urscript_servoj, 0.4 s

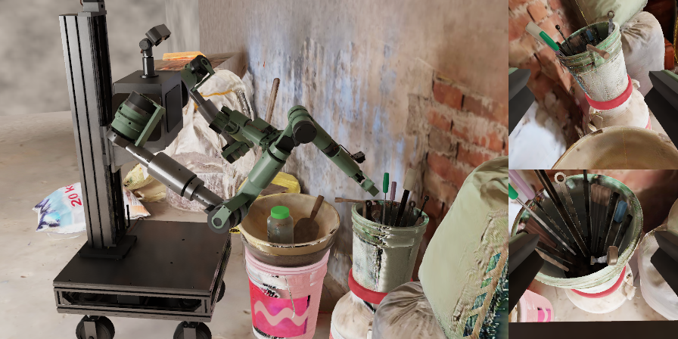R joints 149 -66 -70 -82 35 105 -12, 699 -370 827, 63 33 -70, 37 -92 -10, 73. L joints 47 95 -28 -119 18 81 -31, 454 -38 823, 75 -61 -27, -66 -66 -35, 74. Camera 505 -1776 1384, -9 93 -34, 100 10 0
servoj([2.5944, -1.1503, -1.2268, -1.4339, 0.6185, 1.8377, -0.2091]) # right
rq_move(9) # right
servoj([0.8264, 1.6598, -0.4872, -2.0747, 0.3148, 1.4080, -0.5357]) # left
rq_move(6) # left

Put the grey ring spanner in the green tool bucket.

halt
